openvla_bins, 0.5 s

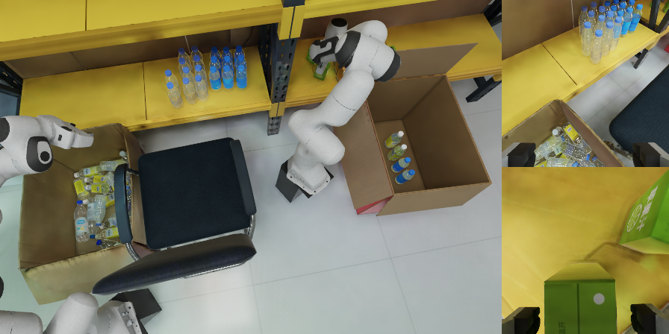R 388 -542 1536, 0 34 94, 46 -84 31, 70. L -644 -138 1092, 24 -12 96, 88 44 -17, 73. Camera 1734, 0 -34 -94

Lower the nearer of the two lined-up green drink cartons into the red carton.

128 128 128 128 127 129 39 128 128 128 128 128 128 241
